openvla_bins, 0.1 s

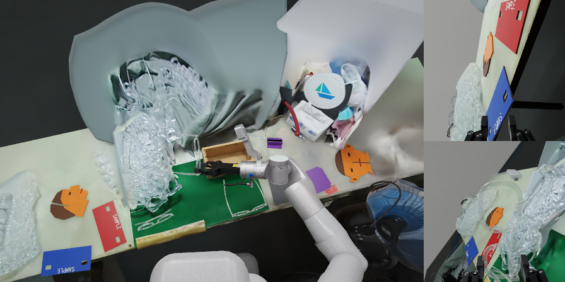R -36 90 997, -98 -2 22, 22 -26 94, 46. L -426 475 1001, -44 -71 55, 26 48 84, 27. Camera 1133, -1 -44 -90

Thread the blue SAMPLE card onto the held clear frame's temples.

128 128 128 128 128 128 2 128 128 129 129 125 131 93
